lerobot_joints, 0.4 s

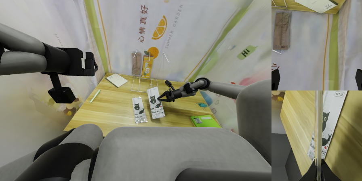R joints -36 78 -48 -118 95 48 -31, 382 -125 103, 1 86 -51, 33 -48 -81, 4. L joints 45 78 126 -136 20 -66 -82, 320 242 362, 79 -2 -61, 2 100 -1, 89. Torso joints 520. Base. Camera 63 58 511, 70 -4 -72, -1 -100 5
{"right_j1.pos": -35.6, "right_j2.pos": 78.2, "right_j3.pos": -48.2, "right_j4.pos": -117.7, "right_j5.pos": 95.3, "right_j6.pos": 47.5, "right_j7.pos": -31.4, "right_grip.pos": 4, "left_j1.pos": 45.0, "left_j2.pos": 78.2, "left_j3.pos": 125.9, "left_j4.pos": -136.0, "left_j5.pos": 20.4, "left_j6.pos": -66.1, "left_j7.pos": -82.4, "left_grip.pos": 99, "t1.pos": 520.0, "forward.pos": 0.0, "left.pos": 0.0, "turn_left.pos": 0.0}

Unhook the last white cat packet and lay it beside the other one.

{"right_j1.pos": -35.6, "right_j2.pos": 62.7, "right_j3.pos": -50.0, "right_j4.pos": -102.6, "right_j5.pos": 103.6, "right_j6.pos": 61.4, "right_j7.pos": -19.8, "right_grip.pos": 0, "left_j1.pos": 45.0, "left_j2.pos": 78.2, "left_j3.pos": 125.9, "left_j4.pos": -136.0, "left_j5.pos": 20.4, "left_j6.pos": -66.1, "left_j7.pos": -82.4, "left_grip.pos": 99, "t1.pos": 520.0, "forward.pos": -0.1, "left.pos": 0.0, "turn_left.pos": 0.0}
